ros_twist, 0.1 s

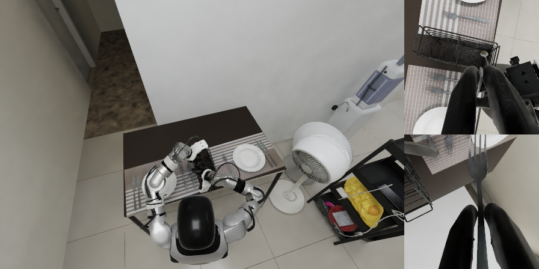R 313 -4 212, 63 59 -51, -33 79 52, 6. L 331 -42 281, 16 -49 -85, -93 -37 4, 2. Camera -123 -26 1061, 62 -4 -79, -9 -100 -3

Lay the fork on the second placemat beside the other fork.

right_twist: {linear: {x: 0.000, y: 0.000, z: 0.000}, angular: {x: 0.00, y: 0.00, z: 0.00}}
right_gripper: {position: 0.000}
left_twist: {linear: {x: -0.003, y: 0.003, z: 0.003}, angular: {x: -0.01, y: 0.04, z: 0.00}}
left_gripper: {position: 0.022}
